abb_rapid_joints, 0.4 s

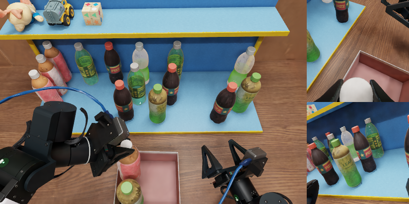R joints 1 0 1 -1 -18 19, 235 -197 206, 95 31 0, 30 -90 -32, 93. L joints -24 59 55 -41 35 26, 221 45 260, 29 -76 -57, -92 -39 5, 29. Camera 24 -21 741, 56 0 -83, -2 -100 -1
T_ROB_R: MoveAbsJ [0.6,0.0,1.0,-1.4,-17.8,19.5], vmax, fine, tool0;
T_ROB_R: g_MoveTo 93.2;
T_ROB_L: MoveAbsJ [-24.1,59.2,55.5,-41.2,35.2,26.4], vmax, fine, tool0;
T_ROB_L: g_MoveTo 28.6;

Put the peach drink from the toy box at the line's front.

T_ROB_L: MoveAbsJ [-14.8,62.2,73.9,-49.9,35.8,24.5], vmax, fine, tool0;
T_ROB_L: g_MoveTo 0.0;
